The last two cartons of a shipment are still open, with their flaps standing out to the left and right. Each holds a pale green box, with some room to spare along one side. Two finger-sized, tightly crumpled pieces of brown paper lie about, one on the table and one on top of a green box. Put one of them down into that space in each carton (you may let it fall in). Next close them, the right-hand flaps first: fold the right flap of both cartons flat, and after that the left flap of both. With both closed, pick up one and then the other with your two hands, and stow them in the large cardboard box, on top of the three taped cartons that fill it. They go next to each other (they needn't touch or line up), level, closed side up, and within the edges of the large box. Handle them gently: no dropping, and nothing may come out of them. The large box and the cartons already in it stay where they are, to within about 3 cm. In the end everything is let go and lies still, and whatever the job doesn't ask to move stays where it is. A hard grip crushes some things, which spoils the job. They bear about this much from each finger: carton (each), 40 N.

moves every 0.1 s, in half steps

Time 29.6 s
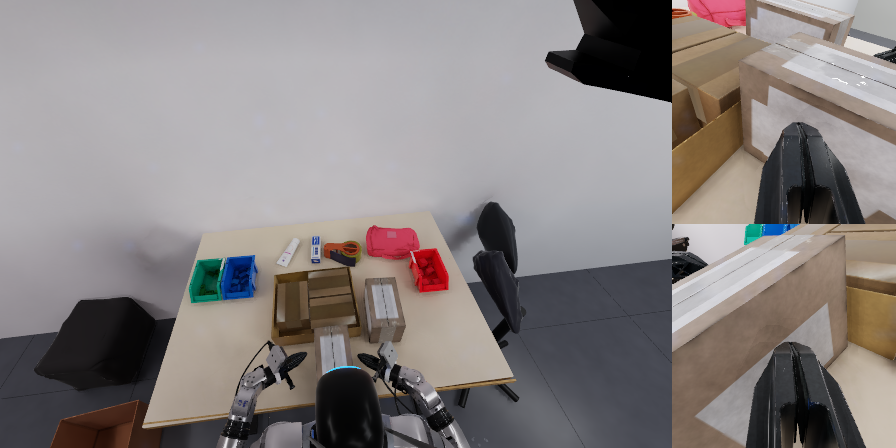C546 R513723328415521549553529580000e570713266 L474718328580520556559488420000e433710259

L501518483500498500500
L501514489
L504512491
L506510492
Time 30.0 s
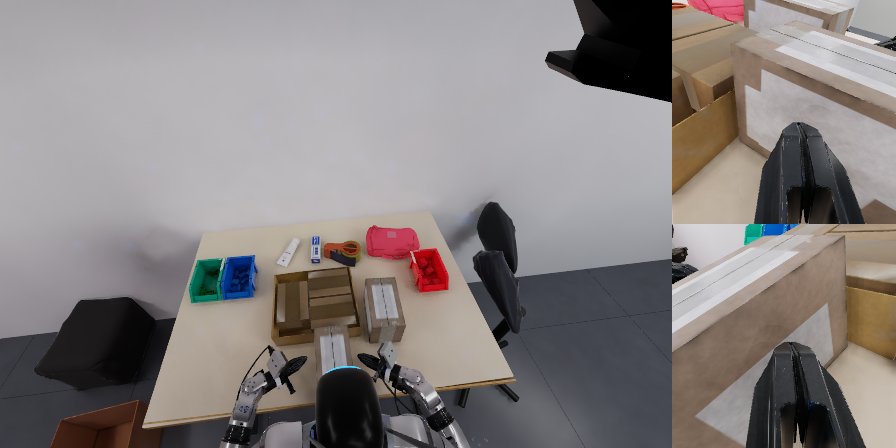C546 R513723328415521549553529580000e570713266 L474720326580521557560488421000e434710256

L509514491
L509512491
L509510491
L507506494
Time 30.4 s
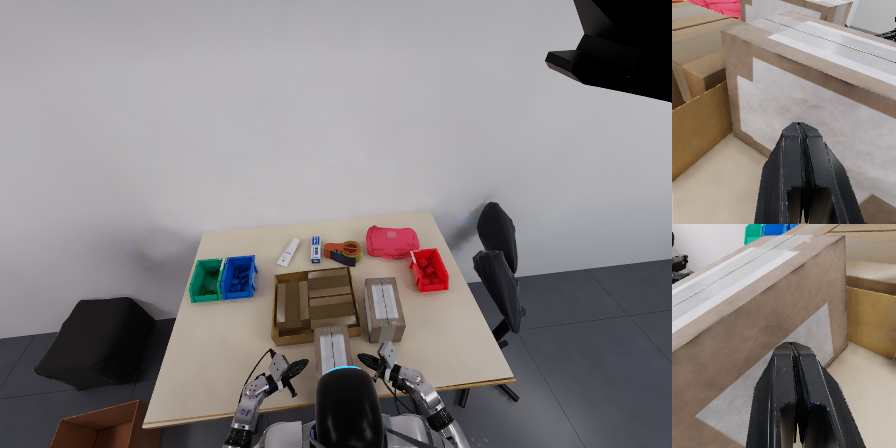C546 R513723328415521549553529580000e570713266 L475722325580521557560488421000e435711255

L506502496
L504502497
hold
hold
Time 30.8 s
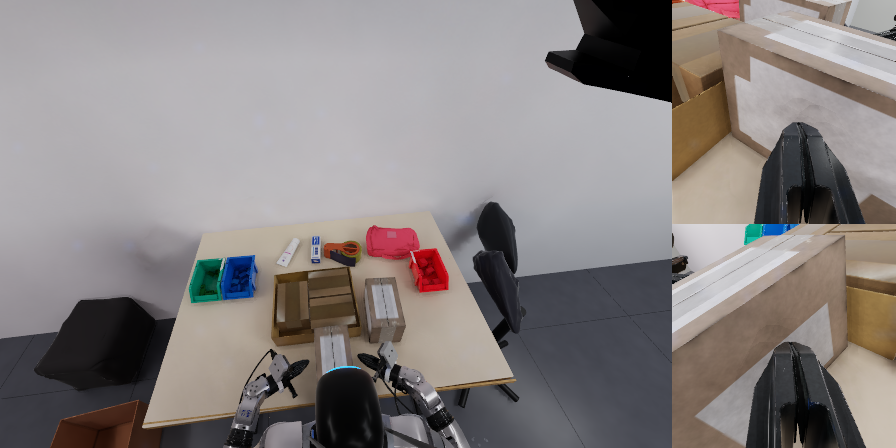C546 R513723328415521549553529580000e570713266 L476723325580521557559488420000e435711255

R494500499502498501500 L509500500
R487500498 L513500500
R479498499503494499500 L521500501503500499500
R474496499504492500500 L526500501
